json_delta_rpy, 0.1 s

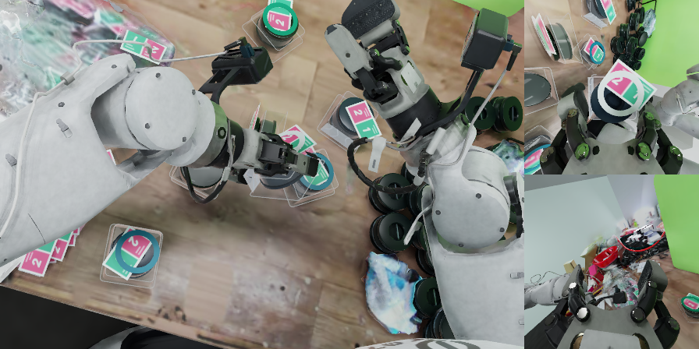R 455 -54 364, 73 63 26, 66 -57 -49, 101. L 352 -42 160, -4 -79 -61, -26 -58 77, 83. Camera 148 201 861, 25 -28 -92, -8 -96 27

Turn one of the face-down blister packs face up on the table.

{"left": {"position": {"x": -6.4, "y": -4.1, "z": -7.9}, "rotation": {"roll": 1.9, "pitch": -3.3, "yaw": -1.3}, "grip": 0.35}}
